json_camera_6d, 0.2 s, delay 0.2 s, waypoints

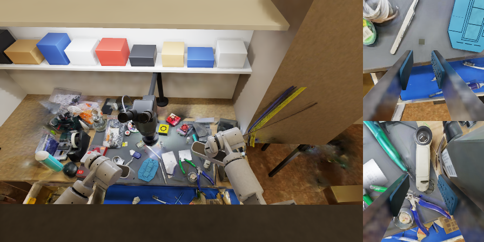R 139 193 873, 11 37 92, 92 32 -23, 42. L -282 266 842, 0 44 90, 98 17 -8, 26. Base. Camera 882, 0 -61 -79
{"right": {"position": [0.139, 0.193, 0.873], "rotation": [0.384, -0.873, 0.302, 0.917, 0.323, -0.233], "gripper": 0.042}, "left": {"position": [-0.282, 0.266, 0.842], "rotation": [0.187, -0.885, 0.427, 0.982, 0.166, -0.085], "gripper": 0.026}, "base": [0.000, 0.000, 0.000]}

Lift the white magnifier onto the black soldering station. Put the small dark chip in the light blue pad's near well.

{"right": {"position": [0.138, 0.193, 0.873], "rotation": [0.388, -0.872, 0.300, 0.916, 0.329, -0.228], "gripper": 0.041}, "left": {"position": [-0.282, 0.266, 0.842], "rotation": [0.189, -0.886, 0.423, 0.982, 0.164, -0.095], "gripper": 0.027}, "base": [0.026, -0.004, 0.000]}
